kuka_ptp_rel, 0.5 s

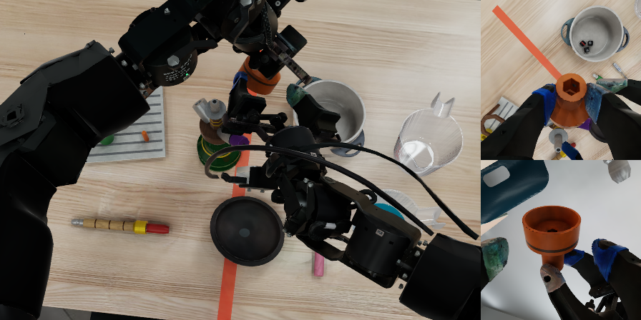R joints 42 36 -79 97 -80 32 -23, 387 -24 215, 88 36 -32, -15 84 52, 72. L joints -78 -3 71 50 -69 1 73, 424 -31 239, 26 -27 -93, -67 -75 2, 25. Camera 58 -32 897, 31 4 -95, 12 -99 0

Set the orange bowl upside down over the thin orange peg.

R: PTP_REL {A1 -1.32, A2 3.19, A3 -0.37, A4 4.55, A5 -0.75, A6 0.81, A7 -1.37}
R: GRIP(72.7)
L: PTP_REL {A1 3.72, A2 -14.98, A3 -1.89, A4 16.23, A5 1.02, A6 7.05, A7 -3.94}
L: GRIP(10.4)
